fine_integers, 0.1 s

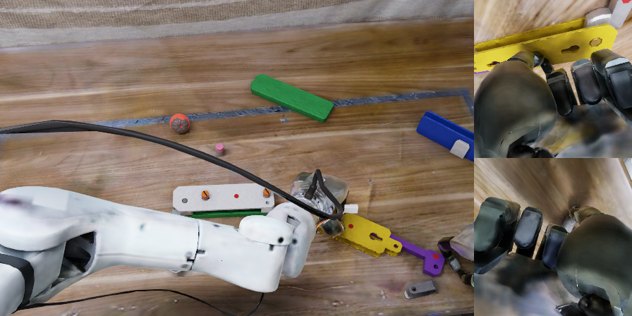R 334 -397 6, 0 -1 -100, -99 -12 0, 0, tips -3 -155 237, -5 -159 236, 5 -144 145, 30 -140 147, 46 -147 132. L 457 -219 25, -3 -26 -97, 98 -19 2, 0, tips -39 160 225, -40 168 225, -22 150 141, 1 149 140, 15 160 128. Camera 29 42 881, 57 -9 -82, -15 -99 0
33401,-39723,562,23501,-20821,113,0,-304,-15462,23675,-508,-15892,23616,471,-14395,14534,2980,-13956,14666,4641,-14711,13248,45696,-21857,2450,22781,18654,-2776,0,-3866,15986,22514,-3956,16777,22504,-2176,14975,14149,90,14898,14034,1518,15987,12813

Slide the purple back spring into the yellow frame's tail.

34872,-36995,574,23769,-20685,17,0,-308,-15454,23681,-508,-15894,23617,471,-14396,14534,2980,-13956,14666,4632,-14728,13236,45312,-21952,2275,22869,18666,-2917,0,-3870,15977,22521,-3961,16791,22511,-2177,14976,14148,90,14898,14034,1517,15990,12811
